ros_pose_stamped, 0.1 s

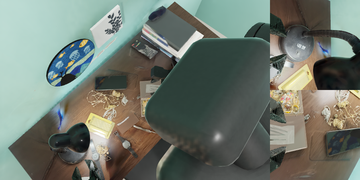R 245 -186 24, 40 29 -87, 58 -82 -1, 56. L 252 294 102, 73 -15 -66, -17 -99 3, 41. Camera 117 103 1018, 18 -22 -96, -77 -64 0
right_pose: {position: {x: 0.2448, y: -0.1861, z: 0.0240}, orientation: {x: -0.921, y: -0.291, z: -0.246, w: 0.082}}
right_gripper: {position: 0.0560}
left_pose: {position: {x: 0.2525, y: 0.2944, z: 0.1020}, orientation: {x: 0.909, y: -0.070, z: 0.407, w: 0.050}}
left_gripper: {position: 0.0410}

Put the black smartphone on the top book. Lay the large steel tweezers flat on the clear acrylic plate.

right_pose: {position: {x: 0.2461, y: -0.1861, z: 0.0284}, orientation: {x: -0.921, y: -0.291, z: -0.245, w: 0.082}}
right_gripper: {position: 0.0567}
left_pose: {position: {x: 0.2416, y: 0.2606, z: 0.0989}, orientation: {x: 0.926, y: -0.036, z: 0.373, w: 0.044}}
left_gripper: {position: 0.0317}
